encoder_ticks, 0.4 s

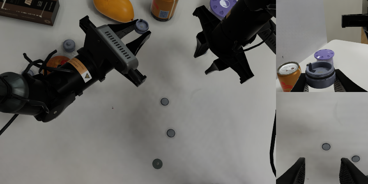R joints 11 98 -66 8 59 69, 312 -210 147, 0 14 -99, -86 -50 -7, 34. L joints -48 116 -47 1 -62 4, 347 -66 192, 68 -73 -6, -73 -68 -5, 26. Camera 3 -6 708, 39 -10 -92, -1 -99 10
2175,3165,1295,2138,2722,2830,34,1501,3372,1516,2056,1342,2097,26

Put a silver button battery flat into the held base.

2353,3278,1389,2051,2537,3159,34,1501,3370,1522,2049,1340,2108,4
